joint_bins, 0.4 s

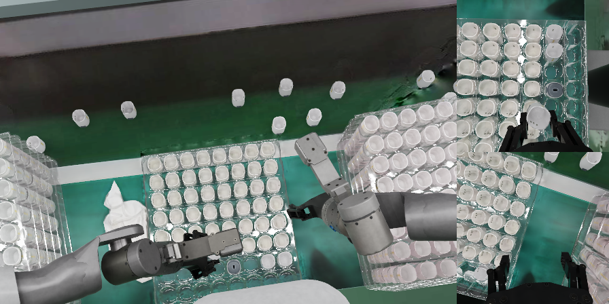R joints 91 57 -127 -135 125 14 -57, 288 -143 146, 32 12 -94, 35 -94 0, 71. L joints -63 59 109 -129 -48 39 -3, 214 61 90, 6 -49 -87, -99 -12 0, 30. Camera 127 38 1160, 26 -3 -96, -12 -99 0

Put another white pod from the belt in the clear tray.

129 129 128 129 128 130 129 255 133 129 131 122 129 129 136 71
